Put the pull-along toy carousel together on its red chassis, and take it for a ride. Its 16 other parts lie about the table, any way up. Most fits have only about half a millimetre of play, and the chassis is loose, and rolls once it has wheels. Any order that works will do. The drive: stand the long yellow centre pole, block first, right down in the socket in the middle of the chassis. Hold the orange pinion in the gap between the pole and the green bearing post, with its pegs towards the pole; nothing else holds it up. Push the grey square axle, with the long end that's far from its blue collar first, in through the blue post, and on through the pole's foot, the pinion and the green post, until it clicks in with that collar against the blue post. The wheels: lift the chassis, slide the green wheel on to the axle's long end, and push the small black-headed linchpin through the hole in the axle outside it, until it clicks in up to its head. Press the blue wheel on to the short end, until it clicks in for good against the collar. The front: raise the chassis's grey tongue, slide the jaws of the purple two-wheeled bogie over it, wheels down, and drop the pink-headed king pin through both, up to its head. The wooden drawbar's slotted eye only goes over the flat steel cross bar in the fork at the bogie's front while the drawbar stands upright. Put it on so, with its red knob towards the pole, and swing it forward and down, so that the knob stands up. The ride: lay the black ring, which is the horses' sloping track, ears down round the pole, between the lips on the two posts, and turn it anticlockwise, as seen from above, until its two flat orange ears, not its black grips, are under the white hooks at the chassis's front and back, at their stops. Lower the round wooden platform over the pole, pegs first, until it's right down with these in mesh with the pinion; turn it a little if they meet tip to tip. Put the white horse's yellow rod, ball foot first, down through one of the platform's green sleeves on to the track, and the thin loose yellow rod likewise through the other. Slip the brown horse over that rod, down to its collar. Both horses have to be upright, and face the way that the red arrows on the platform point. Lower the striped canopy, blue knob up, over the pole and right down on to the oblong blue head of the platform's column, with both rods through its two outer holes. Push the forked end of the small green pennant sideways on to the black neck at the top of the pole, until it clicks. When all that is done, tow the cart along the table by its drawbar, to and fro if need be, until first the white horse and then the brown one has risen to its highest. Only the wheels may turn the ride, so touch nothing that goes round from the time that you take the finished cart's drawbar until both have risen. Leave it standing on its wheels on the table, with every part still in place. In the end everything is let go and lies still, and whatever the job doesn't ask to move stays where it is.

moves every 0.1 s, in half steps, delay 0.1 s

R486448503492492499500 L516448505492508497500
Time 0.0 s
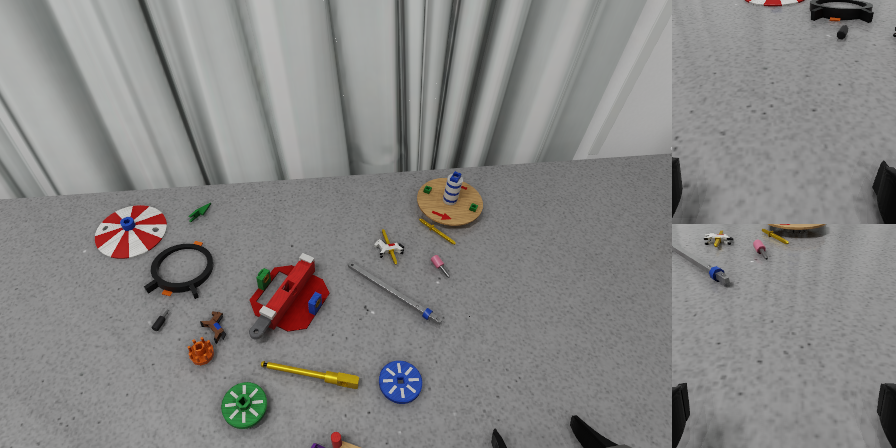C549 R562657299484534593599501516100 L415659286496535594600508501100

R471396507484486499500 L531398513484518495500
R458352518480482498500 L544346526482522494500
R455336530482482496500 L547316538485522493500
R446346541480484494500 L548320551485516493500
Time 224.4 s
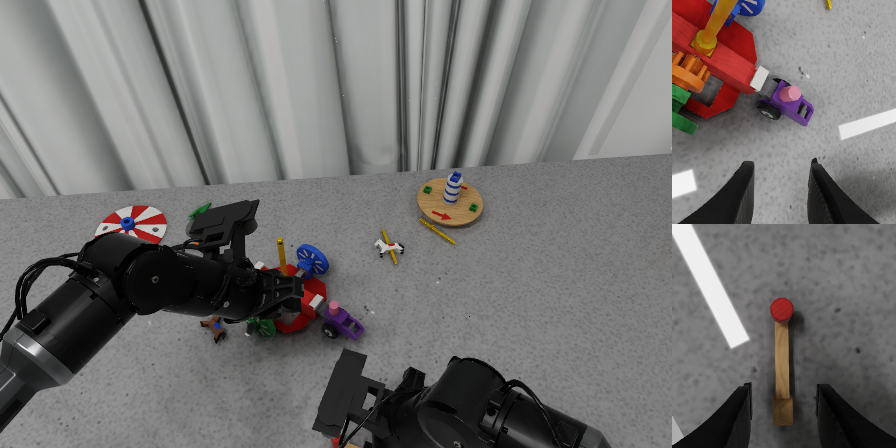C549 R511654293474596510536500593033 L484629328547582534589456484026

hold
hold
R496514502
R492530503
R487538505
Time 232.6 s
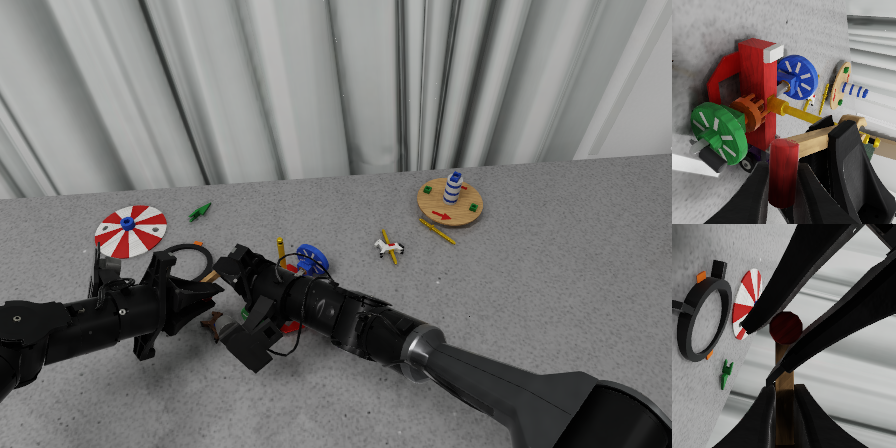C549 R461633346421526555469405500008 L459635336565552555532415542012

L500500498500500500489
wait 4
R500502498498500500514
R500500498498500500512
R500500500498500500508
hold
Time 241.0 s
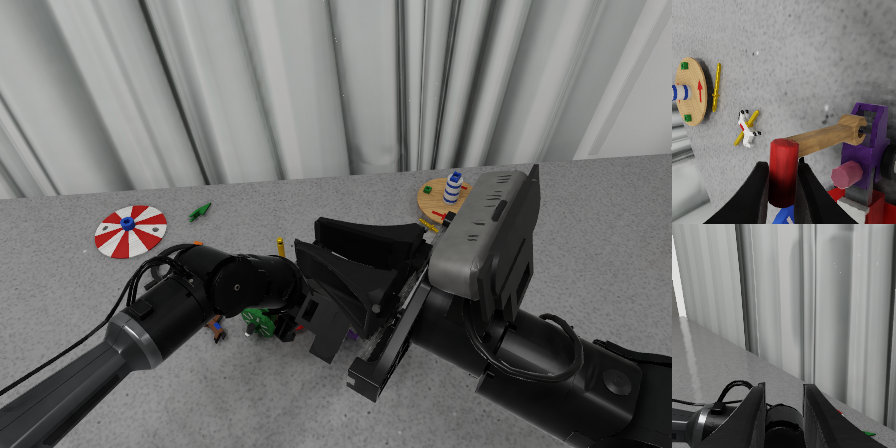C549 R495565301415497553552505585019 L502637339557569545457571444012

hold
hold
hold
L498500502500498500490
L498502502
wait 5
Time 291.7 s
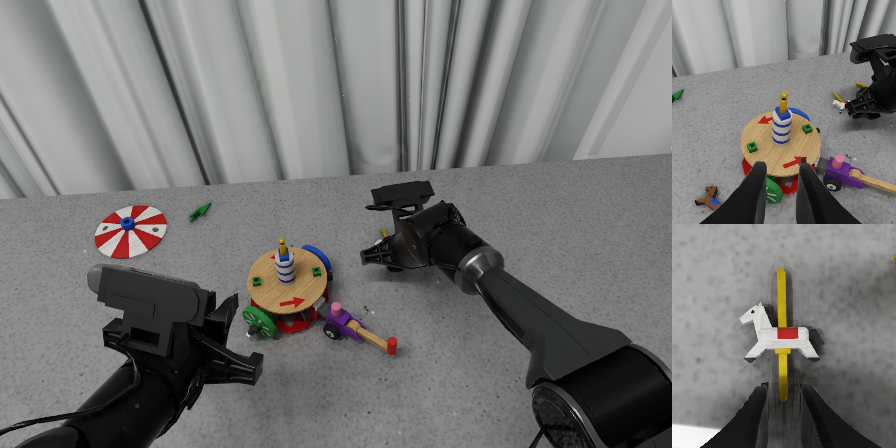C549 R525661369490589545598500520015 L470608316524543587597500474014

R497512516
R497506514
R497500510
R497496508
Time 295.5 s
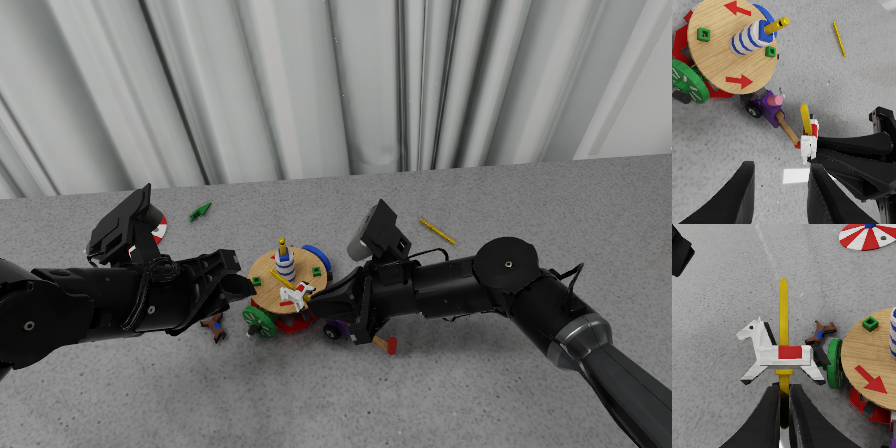C549 R492623325411545512528532590004 L473611320549572549578439512026

R446464477501488536497 L518486502502500482500
R450472475497488532497 L518484502502500482500
R462482476492488523497 L518484502500498482500
R472492479488490517497 L518484500500498482500
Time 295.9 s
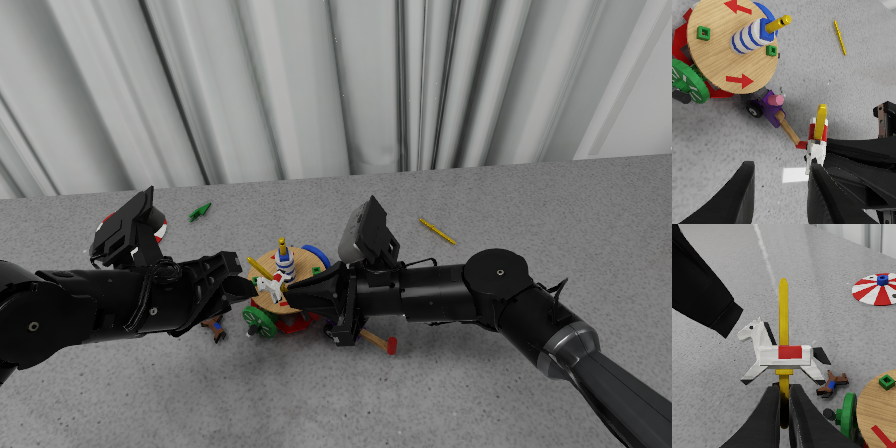C549 R486618324406532514523526594004 L473611320550571549578438511026

R478498482485490513497 L514486499499498484500
R480500482483490512497 L510490497499500488500
R480500480483488512497 L504492496501500494500
R480500480483488512497 L502494496
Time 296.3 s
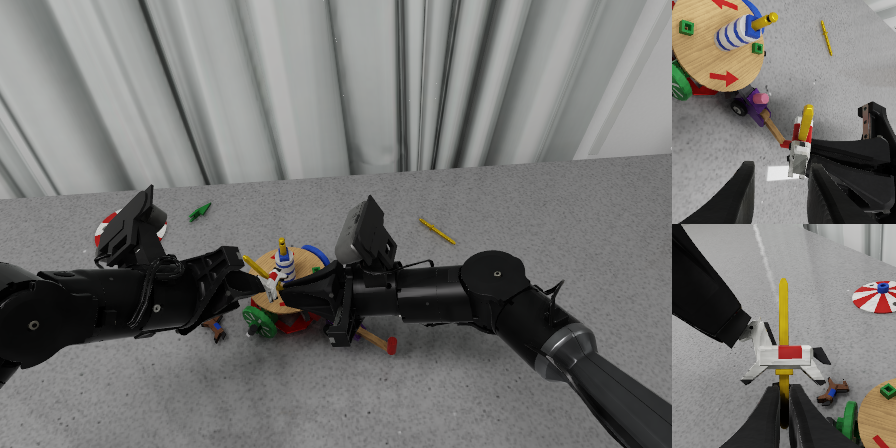C549 R485618324406531514523526594004 L475610321554568549573433512026

R484498478487490513497 L500494498
R490494481491492509497 L500496498
R495496487495494506497
R497498494
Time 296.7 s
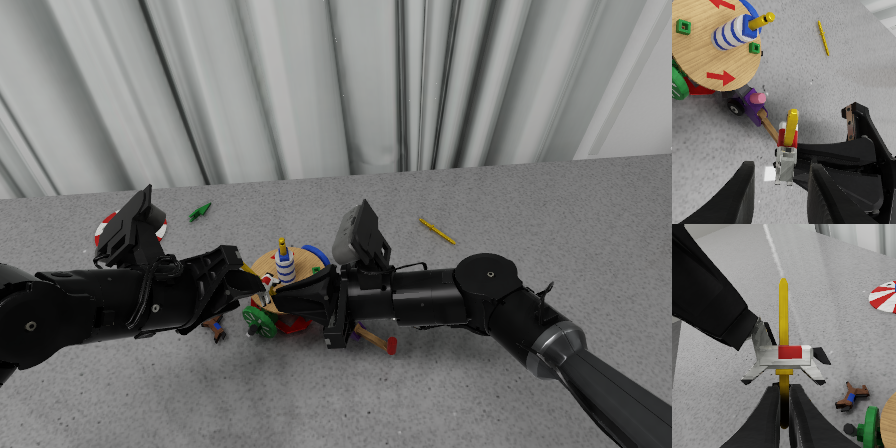C549 R483617322404527509518532593004 L475610321554568549573433512026

hold
hold
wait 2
L508506505
L513514511
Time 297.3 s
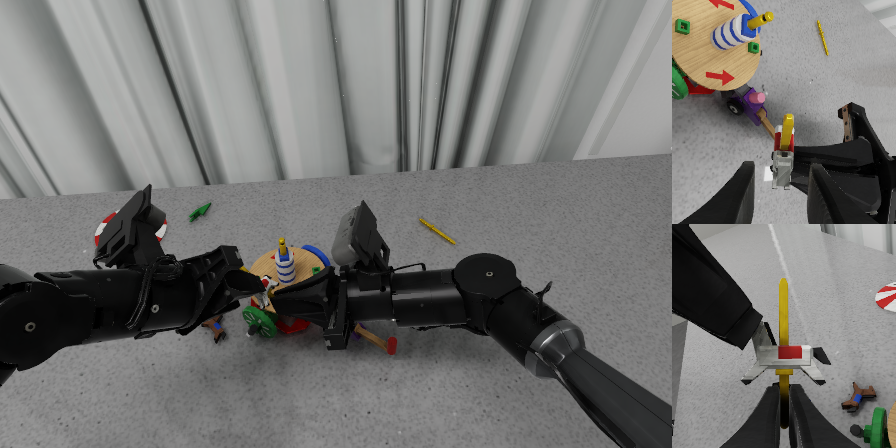C549 R483617322404526508517533593004 L475610320555568549573433512026

L516520518
L518528522
L516530520498500500500
L514526517
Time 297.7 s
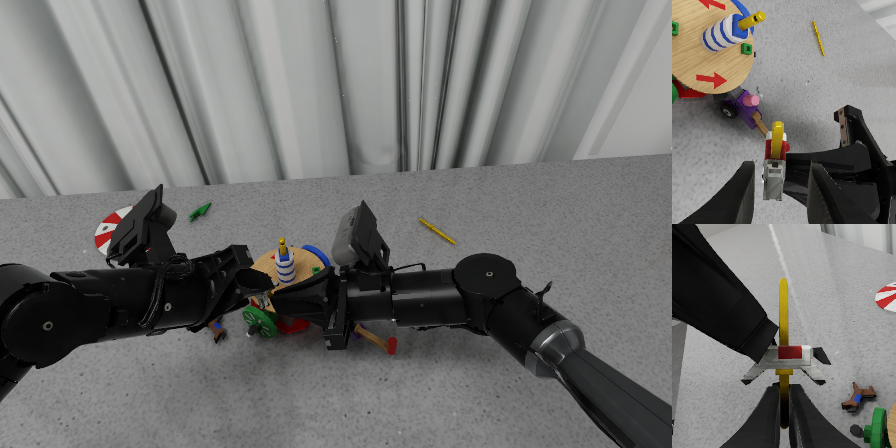C549 R483617322404526508517533593004 L478611322555567550573432511026

L511520513
L509516509
L508512505
L506510503
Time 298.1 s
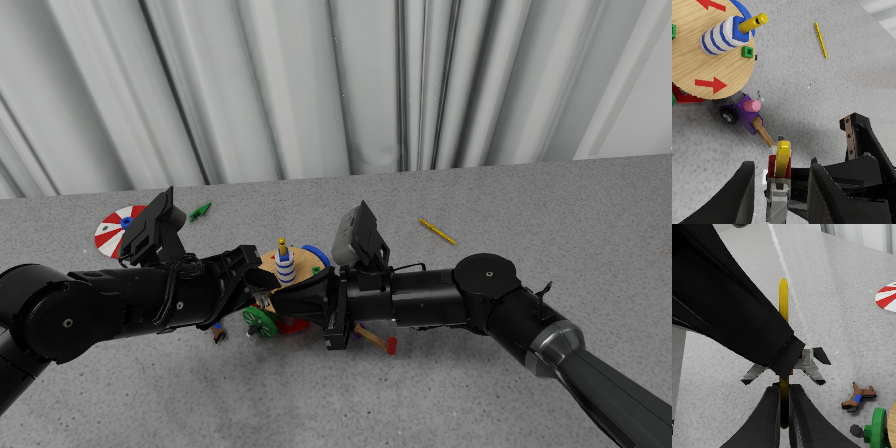C549 R483617322404526508517533593004 L479613324555567550573432511026

L506508503
L504508502
L504508502
L504506502
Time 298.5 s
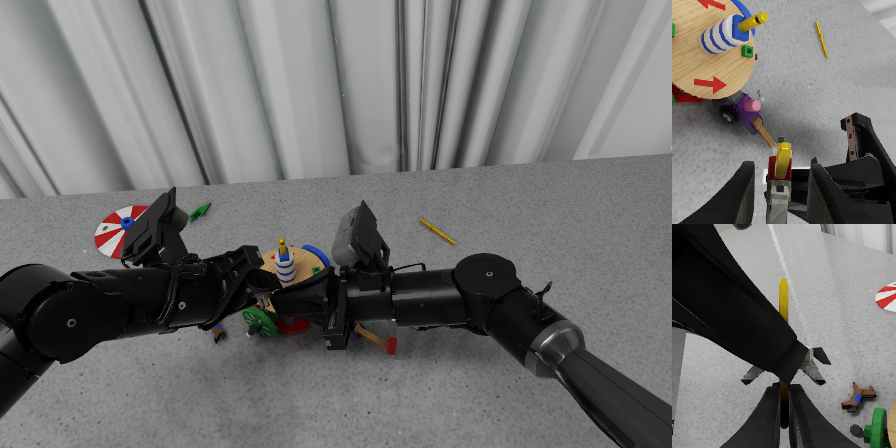C549 R483617322404526508517533593004 L479614324555567550573432511026

L502504500
hold
hold
hold
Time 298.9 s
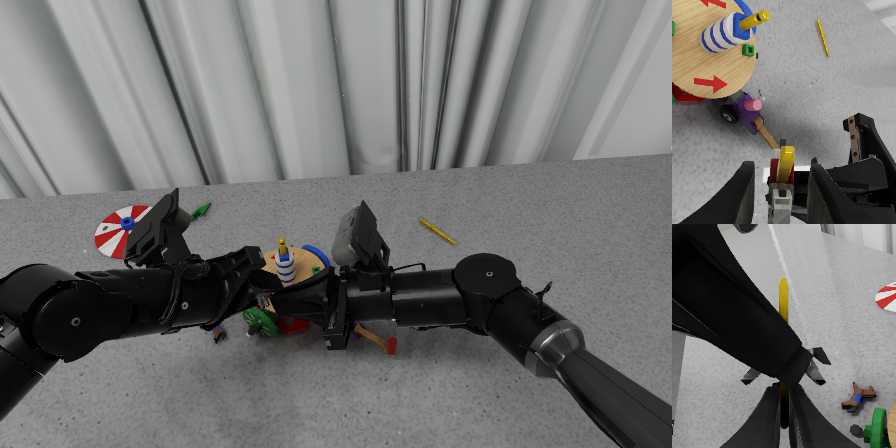C549 R483617322404526508517533593004 L480614324555567549573432511026

L500500500500500500475
L500500500500500500475
L500500500500500500489
L500500500500500500490
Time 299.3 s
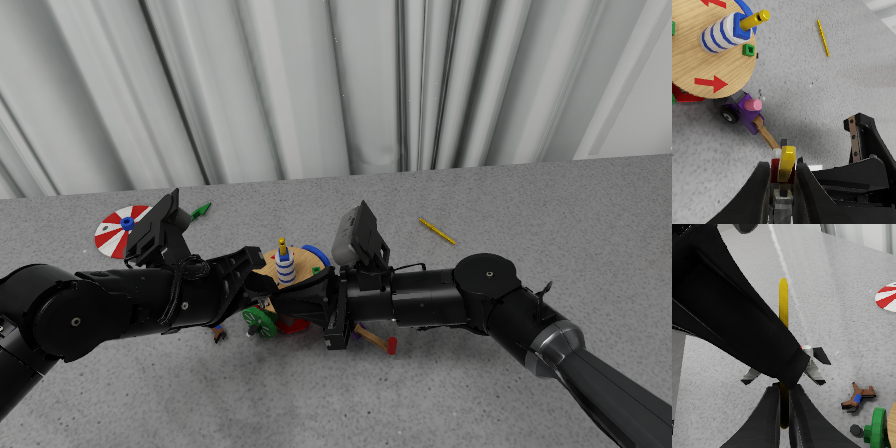C549 R483617322404526508517533593004 L479614324555567549573432511011

L500500500500500500490
L500500500500500500490
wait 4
R500500498500500500514
R500500500500500500512
R500500500500500500507
hold
hold
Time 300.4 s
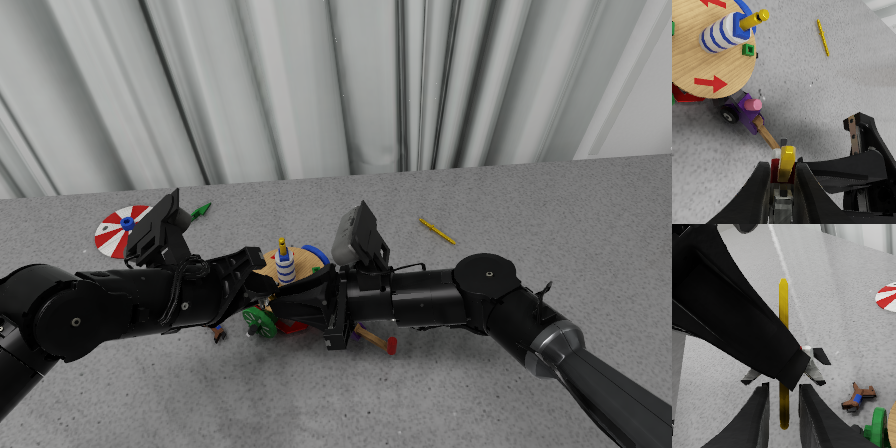C549 R483617322404526508517533593015 L480614324555567549573432511011

hold
R539490496
R577478493
R596510531517504488500
R590550567533510473500
R579574582537510467500 L485504527504492520490
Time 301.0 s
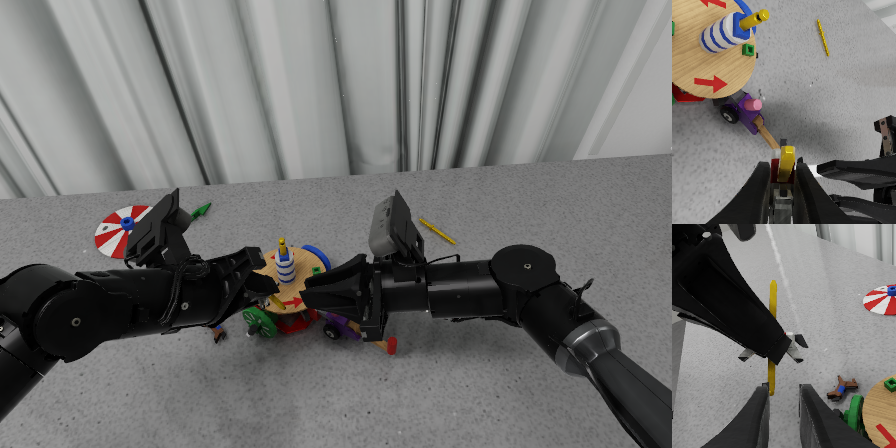C549 R493616325404527511518527595015 L480614324555567549573432511011

R571578583535510467500 L469508553508484543490
R560562570529508473500 L457526570513478557490
R549546555522508478500 L449542574516476564490
R531528535513506487500 L451548570518478562490
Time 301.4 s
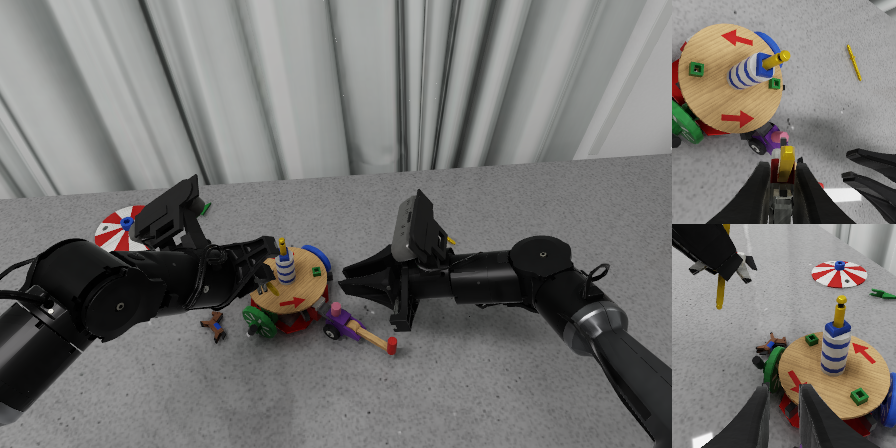C549 R504626335410539519523506597015 L477618332537575555584448514011

R520516522507506493500 L456544566521480560490
R513510515502504496500 L460532559523484554490
R511508511500504496500 L463522553525486551490
R509508511500506496500 L468512545526490545490
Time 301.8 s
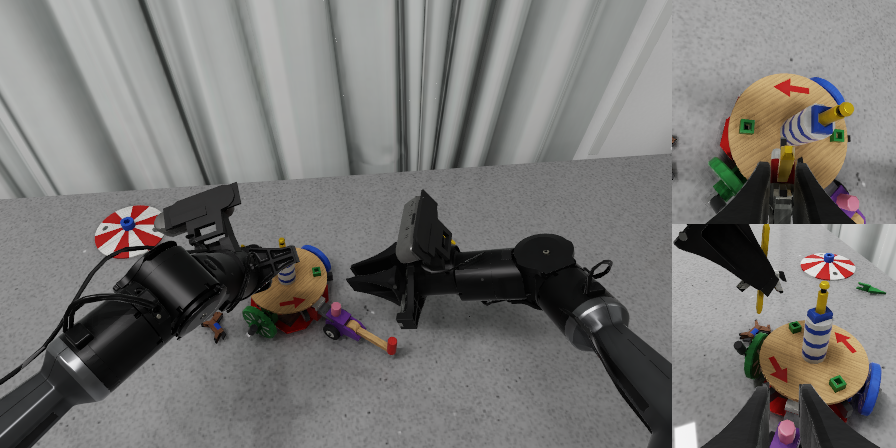C549 R506628338411541521523500597015 L474630343507577564596476518011

R509508509498506496500 L470508541524492540490
R507506509 L473506536523494536490
R505504507 L475504532521494534490
R504502504 L476498524519494530490
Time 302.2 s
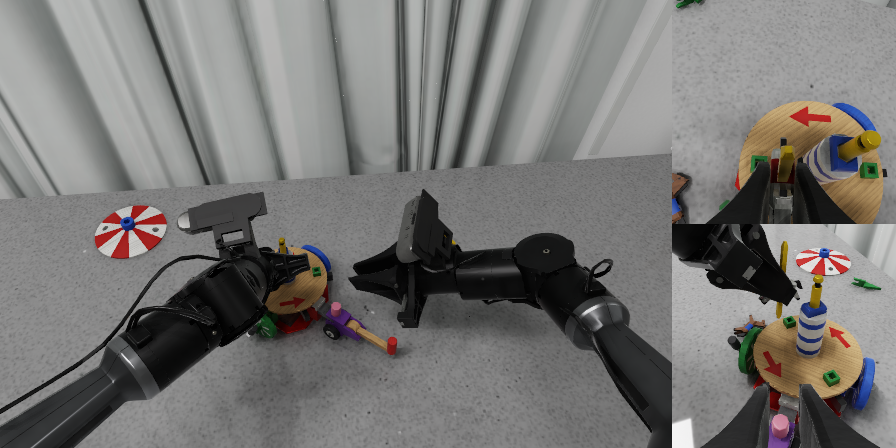C549 R506629338412542523525500597015 L473635348496572569598489518011

L474492520518494526490
L473482514514496519490
L469476509513496515490
L469472507511494513490
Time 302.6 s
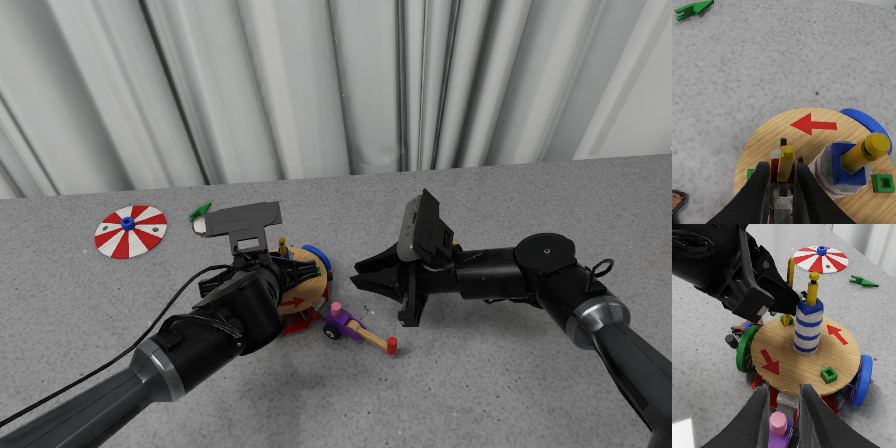C549 R507629339413543523526500597015 L474639350492569572598494517011

L467470505511494513490
L467470505511494513490
L467470505511494515490
L470472503509494513490
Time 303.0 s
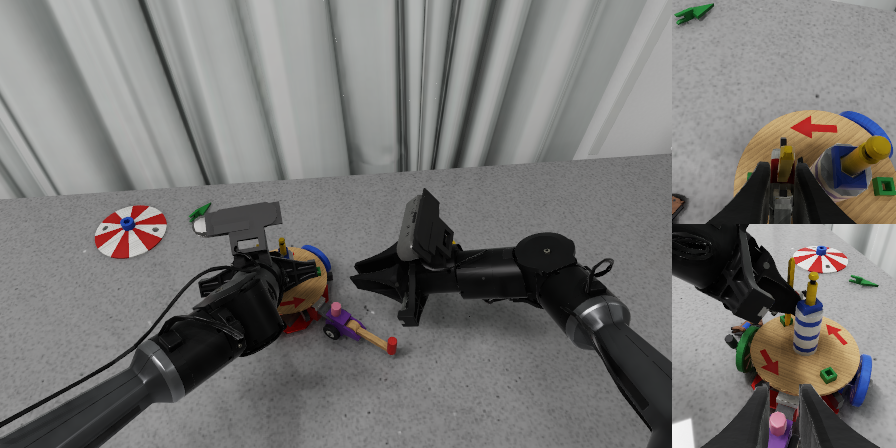C549 R507629339413543523526500597015 L474638350491568573598495517011

L476478502507496509490
L486484501504498504490
L492492501
L494498501
